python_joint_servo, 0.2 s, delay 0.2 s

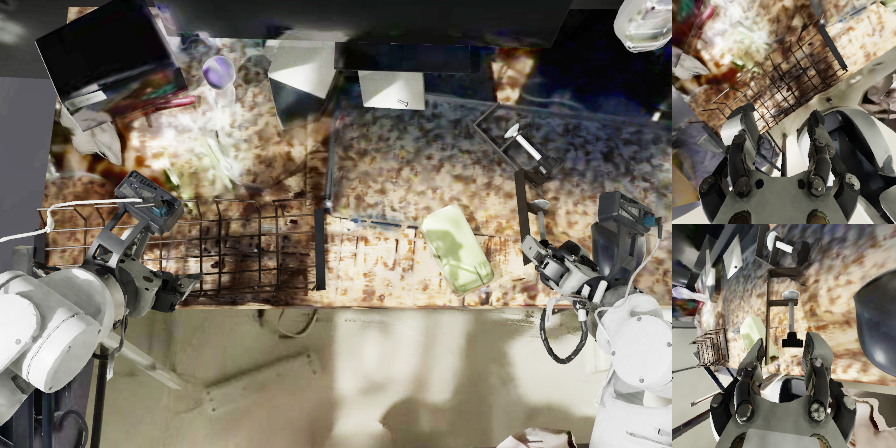R joints -79 -83 105 -88 -50 -6 58, 492 -263 56, 67 38 -64, -8 -82 -57, 53. L joints 69 -37 -53 -115 39 12 -53, 417 207 137, 50 -28 -82, -48 -88 0, 66. Camera 187 -12 1055, 30 2 -95, 7 -100 0
right.servo_j([-1.375, -1.440, 1.825, -1.541, -0.868, -0.106, 1.018])
right.gripper.move(0.053)
left.servo_j([1.200, -0.645, -0.928, -2.012, 0.684, 0.212, -0.925])
left.gripper.move(0.066)

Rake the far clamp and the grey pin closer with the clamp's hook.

right.servo_j([-1.365, -1.439, 1.824, -1.607, -0.859, -0.059, 1.082])
right.gripper.move(0.012)
